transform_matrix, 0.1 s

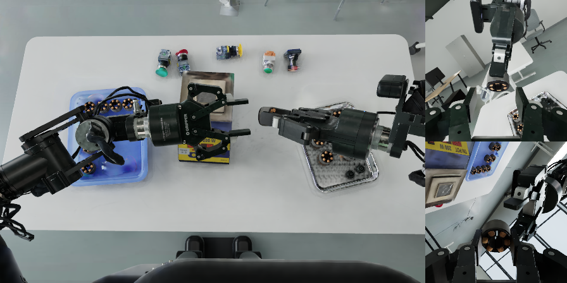R 336 -86 335, 35 85 -39, -49 52 70, 34. L 335 -37 331, 13 -99 -1, -84 -10 -54, 52. Camera 135 1 859, 28 3 -96, 2 -100 -3
right matrix: -0.797 -0.491 0.351 0.336 0.053 0.522 0.851 -0.086 -0.601 0.697 -0.390 0.335; gripper: 0.034
left matrix: -0.531 -0.838 0.126 0.335 -0.074 -0.103 -0.992 -0.037 0.844 -0.536 -0.007 0.331; gripper: 0.052

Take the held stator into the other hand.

right matrix: -0.792 -0.507 0.340 0.334 0.056 0.495 0.867 -0.064 -0.608 0.706 -0.364 0.342; gripper: 0.022
left matrix: -0.531 -0.838 0.126 0.336 -0.074 -0.102 -0.992 -0.037 0.844 -0.536 -0.008 0.330; gripper: 0.051
